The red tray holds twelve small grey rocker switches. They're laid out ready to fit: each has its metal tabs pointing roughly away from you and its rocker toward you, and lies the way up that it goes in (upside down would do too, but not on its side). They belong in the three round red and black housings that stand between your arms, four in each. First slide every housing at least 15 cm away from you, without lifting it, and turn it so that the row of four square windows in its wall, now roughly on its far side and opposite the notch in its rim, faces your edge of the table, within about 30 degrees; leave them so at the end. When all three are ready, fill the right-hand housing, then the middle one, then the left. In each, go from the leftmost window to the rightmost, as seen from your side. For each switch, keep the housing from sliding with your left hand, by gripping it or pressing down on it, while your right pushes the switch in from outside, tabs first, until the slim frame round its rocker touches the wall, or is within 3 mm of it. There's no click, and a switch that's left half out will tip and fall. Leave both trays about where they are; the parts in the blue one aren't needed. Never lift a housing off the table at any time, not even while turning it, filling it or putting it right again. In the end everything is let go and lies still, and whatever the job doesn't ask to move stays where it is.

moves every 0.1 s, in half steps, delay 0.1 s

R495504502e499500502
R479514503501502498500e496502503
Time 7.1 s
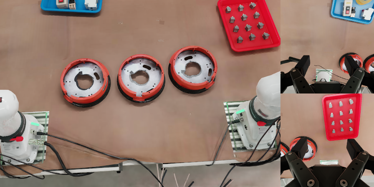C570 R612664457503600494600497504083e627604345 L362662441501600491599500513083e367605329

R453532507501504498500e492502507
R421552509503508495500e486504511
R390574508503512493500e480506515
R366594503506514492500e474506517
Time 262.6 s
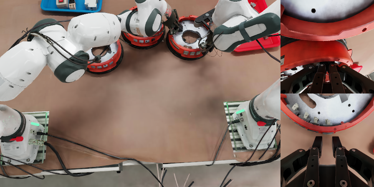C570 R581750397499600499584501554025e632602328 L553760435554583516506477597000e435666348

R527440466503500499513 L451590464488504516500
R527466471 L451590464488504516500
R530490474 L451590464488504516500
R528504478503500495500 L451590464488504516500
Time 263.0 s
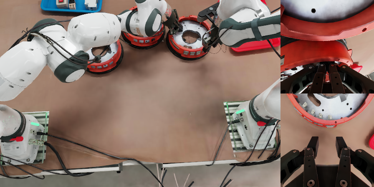C570 R581742396497600499584503554038e639602320 L553760435554583516506477597000e435666348

R529508480501500494500 L451590464488504516500
R527506484501500494500 L451590464488504516500
R526502488503500495500 L451590464488504516500
R520498494504502495500 L451590464488504516500
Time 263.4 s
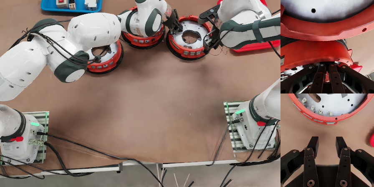C570 R583743394499600498584502555038e640602319 L553760435554583516506477597000e435666348

R512494497 L451590464488504516500
R505494498 L451590464488504516500
R502496501 L451590464488504516500
L451590464488504516500
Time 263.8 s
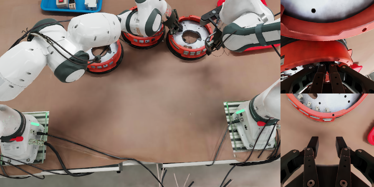C570 R585742393500600500584500554038e641602317 L553760435554583516506477597000e435666348

L451590464488504516500
R499504502 L451590464488504516500
R499504502 L451590464488504516500
R499504502 L451590464488504516500
R499504502 L451590464488504516500
R499504502 L451590464488504516500
R499504502 L451590464488504516500
R499504502 L451590464488504516500
R499504502 L451590464488504516500
R499504502 L451590464488504516500
R499504502 L451590464488504516500
R499504502 L451590464488504516500
L451590464488504516500
L451590464488504516500
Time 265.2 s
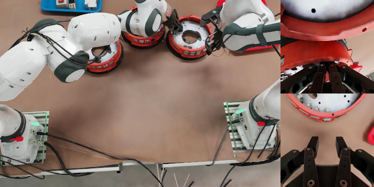C570 R585743393500600500584500554038e641602317 L553760435554583516506477597000e435666348

R496500503 L451590464488504516500
R496498505 L451590464488504516500
R496498505 L451590464488504516500
R496498505 L451590464488504516500
R496498503 L451590464488504516500
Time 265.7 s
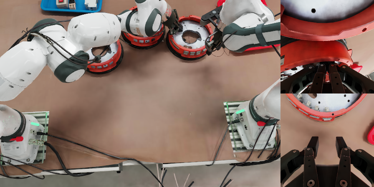C570 R585743393500600500584500554038e641602317 L553760435554583516506477597000e435666348

L451590464488504516500
L451590464488504516500
L451590464488504516500
L451590464488504516500
R512502517498504499500 L455566468488504516500
R523502535496510498500 L461542471488504516500
R539504558496516498500 L467514476488504516500
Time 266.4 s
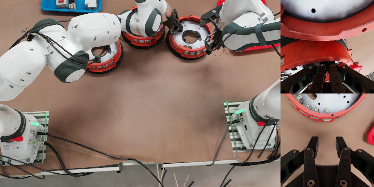C570 R585743395500600500585500552038e640602318 L552760435554583516507477597000e435666348

R554506574495520497500 L474486481488504516500
R560508579494522495500 L481460489491502514500
R562508580494522495500 L490430502495500511500
R562508580491520496500 L498406510496498509500
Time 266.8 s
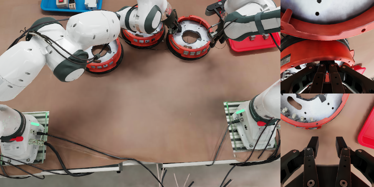C570 R592743406500600499591500541038e637601324 L551757433551585512510480598000e434664348

R561506577491518496500 L501400512497498507500
R561504577490518498500 L484418519494500508500
R559504576490520498500 L467440522494502508500
R553504571491520500500 L455460525493504510500
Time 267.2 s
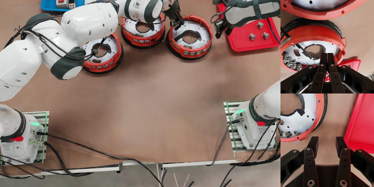C570 R601744418503600497595498531038e632602332 L551744435550586510511482598000e433660349

R549504569490520502500 L433476535490506511500
R545504570489520504500 L418484539489508510500
R543504569489520504500 L410488542489510510500
R544504571489522506500 L406490540489512510500
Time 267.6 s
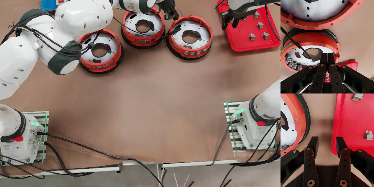C570 R610745429504600495598497520038e628603341 L541742442547588506514486598000e429657352

R544504571489522506500 L407490534487514509500
R544504571489522506500 L409488528488514507500
R538504564490518507500 L412486527486514507500
R530502558492516507500 L412486527486514507500
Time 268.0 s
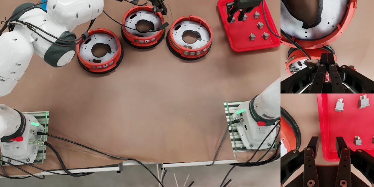C570 R618745440505600491600496508038e625606350 L527743449543590499520491598000e425656357

R523502550492514507500 L416486524486512507500
R510498531493510510500 L441484517489510504500
R506506525493508510500 L451488515491510505500
R503512521493506510500 L457490511493510506500
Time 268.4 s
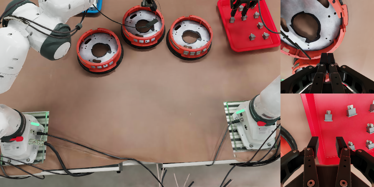C570 R623747447504599489600496501038e622609357 L516742453541591493524497597000e420656361

R504516520493506510500 L459492512493508506500
R503516517496506509500 L463496513494508504500
R499518511496504509500 L473504510496506505500
R494518504498502510500 L483512508496504503500
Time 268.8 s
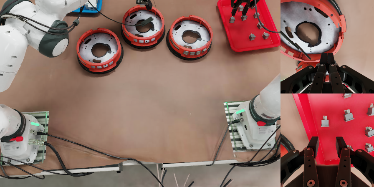C570 R625750450505599488600495498038e621611361 L511742455540591490526499596000e418656363

R488516501498500510500 L494518504
R488514501499500511500 L496520503
R488514503499500511500 L496522503
R487514505501500512500 L497520507
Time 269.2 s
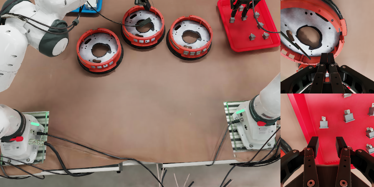C570 R625753450505599486600495498038e620613363 L510745454539591489527501596000e418656363

R487512505501500512500 L498516508
R489508506501498512500 L499508511
R487502505501498512500 L499504511
R487498505502500510500 L501500512
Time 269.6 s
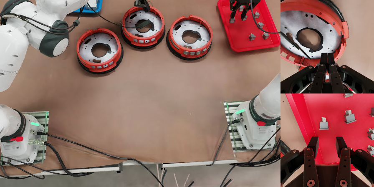C570 R626755450505599486600495498038e619613364 L509747454538592488527501596000e418657364

R487496505502500510500 L501500512
R487496505502500510500 L502500510
R488496503502500510500 L502500510
R493496501501500507500 L499502506
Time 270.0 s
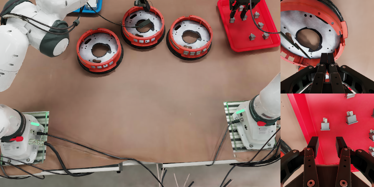C570 R624755450502599486600498498038e619613365 L510746455539591489527500596000e418658364

R496496500
R496496498
R497496496 L500500496
R497496496 L498498495
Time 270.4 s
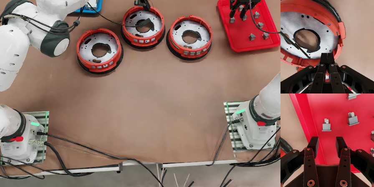C570 R624755451500599487600500498038e620614365 L510747456539591489528500596000e418659365

R499496497 L498498495
R499496497 L497498496
R499496497
R499496497
R499496497
R499496497
R499498497
R500498496
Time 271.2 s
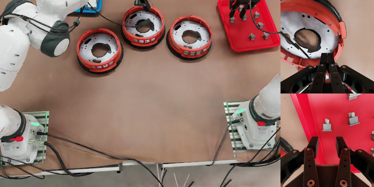C570 R624754451500599487600500498038e620613365 L510747455539591488528500596000e418660365

R500500496
R500500496
R500500496
R500500496
R500500496
R500500496
R500500496e499498497
R500500496e499498497
Re496500498
Re496500498
hold
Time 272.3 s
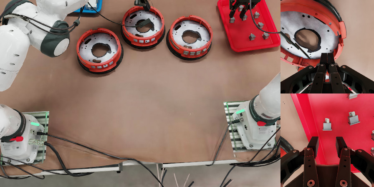C570 R624754450500599487600500498038e620613364 L510746455539591488528501596000e418659365

hold
hold
hold
hold
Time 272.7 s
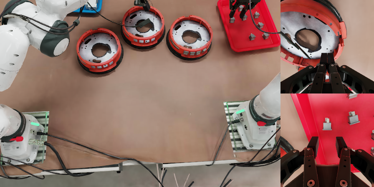C570 R624754450500599487600500498038e620613364 L509746455539591488528501596000e418659365

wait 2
R500516500
R500530500
R502544501
R502552505
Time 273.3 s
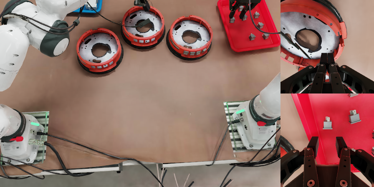C570 R623756448498599486600501498038e619614365 L509746455539591488528501596000e418659365

R503552512
R504552515
R503548517
R502544519
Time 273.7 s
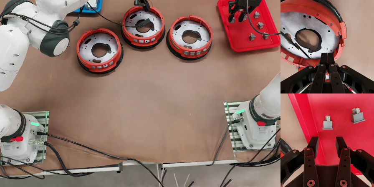C570 R623760448499599485600501498038e618615366 L509746455539591488528501596000e418659365

R502538519
R502534519
R504534520
R504534520
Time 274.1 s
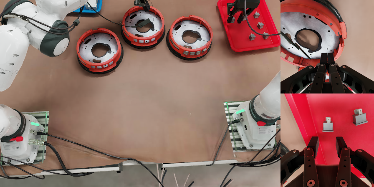C570 R623762448499599485600501498038e617616368 L509746455539591488528501596000e418659365

R504536520
R505534518
R505530518
R505526518
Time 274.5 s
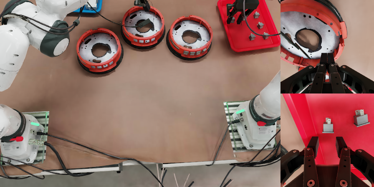C570 R623764448499599485600501498038e617616369 L509746455539591488528501596000e418659365

R504524520
R504522520
R503520517
R505514513
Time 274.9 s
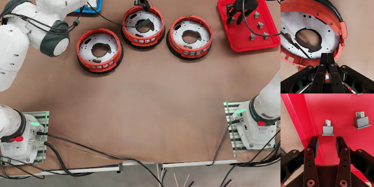C570 R624766449499599487600500498038e617617370 L509746455539591488528501596000e418659365

R501508512
R500502509
R497496505
R497496501
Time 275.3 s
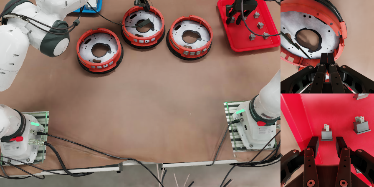C570 R624767450500599487600500498038e616619372 L509746455539591488528501596000e418659365

R499496497
R500496496
R501496494
R501496494
R501496494
R501496494
R501496494
R501496494
R501496494
R501496494
R500496496
R500496496
R499496497
R499496497
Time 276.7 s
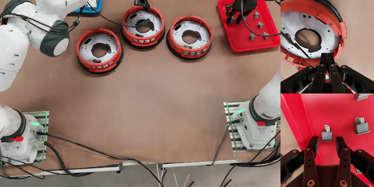C570 R624767450500599487600500498038e616619372 L509746455539592488528501596000e418659365

R501498498500500500462
R500500500500500500462
R500502500500500500463
R500502500500500500476
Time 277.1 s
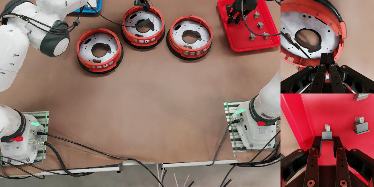C570 R624767450500599487600500498024e617618371 L509746455539592488528501596000e418659365

R500502500500500500476
R500502500500500500476
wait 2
R500486500 L502516501
R500472500 L502532501
R500450500 L502544501
R500432500 L502554501
R496412498 L504548502
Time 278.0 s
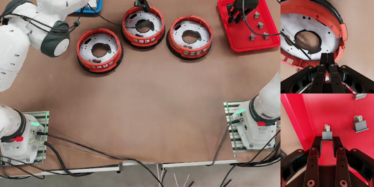C570 R624763450498599486600502497024e618616369 L509750455538592488527501596000e418660365

R494402495 L504538500
R493400492501498494490 L506528501
R473422476502502492490 L508522502
R454444461502504490490 L508520502
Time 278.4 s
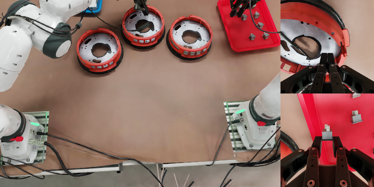C570 R621749450496599487600504498024e621611361 L509755455537592489526501596000e419662365

R443466451502506490490 L508520502
R436484443502506490490 L509520500
R432492444504508491490 L511518501500504496500
R433494449506508492490 L511516501500504496500
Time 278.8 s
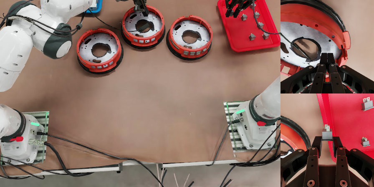C570 R610745441496599486600503495024e622608354 L508757455537592489526501597000e419663365

R432496452508508493490 L511516501500504496500
R431496454508506493490 L512514503500504496500
R432494457511506492490 L512514503501504494500
R432494457511508492490 L512514503501504494500
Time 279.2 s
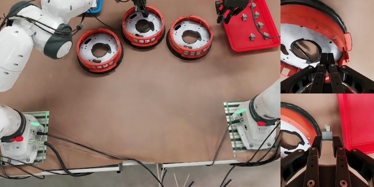C570 R598745433496599486600503491024e622606348 L508758455536592488526502596000e419664365

R429494458511508492490 L514514504501504494500
R431494459510508493490 L513512501501504494500
R431494459510508493490 L514512502501504494500
R428494460511508494490 L514512502499504493500
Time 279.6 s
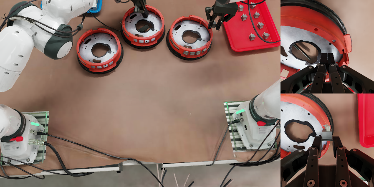C570 R586744424496599487599502488024e623604344 L508759455536593489526501596000e419664365

R430494461511508494490 L513512501498504495500
R427494463511508494490 L513514501498504495500
R424494464511508494490 L514514502499504493500
R425494467511508494490 L514514502499504493500
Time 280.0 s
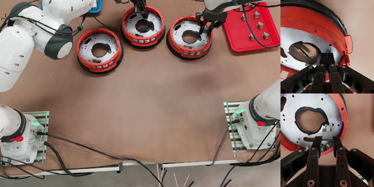C570 R575744416496599488599502484024e622603341 L508761455536593489526501596000e419665365

R421496470511508494490 L514514504499504493500
R418496473511508494490 L514514504499504493500
R419496475511508494490 L514516504499504493500
R415496480511508494490 L514518504499504493500
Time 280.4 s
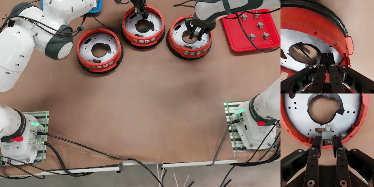C570 R562744409497599490598501481024e620603339 L508761455536593489527502596000e419665365

R412498485511508496490 L514522504499504493500
R409498491511508496490 L512524503499504493500
R403500499511508496490 L512526503499504493500
R397504503509508495490 L509530504499502493500
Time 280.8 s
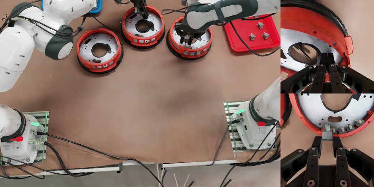C570 R551742403497600492597501478024e618603338 L508761455536593489527501596000e419665365

R393508507509508495490 L509532504499502493500
R388514512510508493490 L509534504499502493500
R388516514508510493490 L509538504499502493500
R389518516508510493490 L509540504499502493500
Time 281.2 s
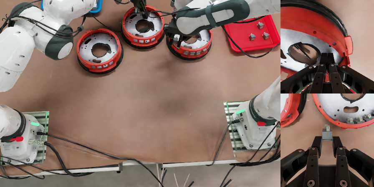C570 R537741400496600494597502474024e613605339 L508761455536593489527501596000e419665365

R388518518508508493490 L507544503499502493500
R389518521508508493490 L507546503499502493500
R390516521506508492490 L507548503499502493500
R389516521506508492490 L507552503499502493500
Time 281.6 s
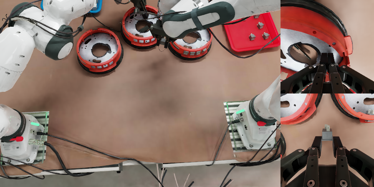C570 R522741399496600495595502470024e605607342 L508761455536593489527501596000e419665365

R388516522506508492490 L505554503498504495500
R389516521506508492490 L505558503498504495500
R387518520509508491490 L505560503498504495500
R385520519509508491490 L504564502498502495500
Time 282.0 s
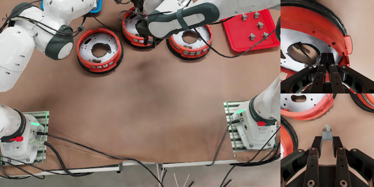C570 R508740399496600496594502467024e597611345 L508761455536593489527501596000e419665366

R387520520508508493490 L504566502498502495500
R393538521508508493490 L502570501498502495500
R401556522508508493490 L502574501498502495500
R427576523508506493490 L501578503498502495500
